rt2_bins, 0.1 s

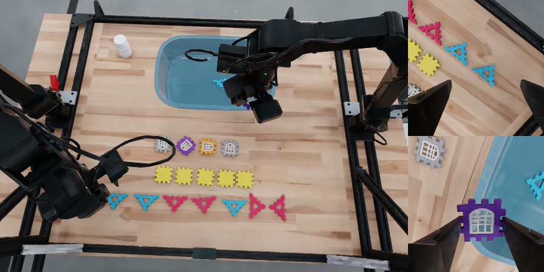R 27 -116 121, 3 0 -100, 93 36 3, 44. L -247 247 148, -19 -16 -97, -61 79 -1, 79. Camera -308 5 778, 32 1 -95, 4 -100 1

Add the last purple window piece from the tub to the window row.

0 120 126 128 128 128 143 135 128 128 128 128 128 128 0
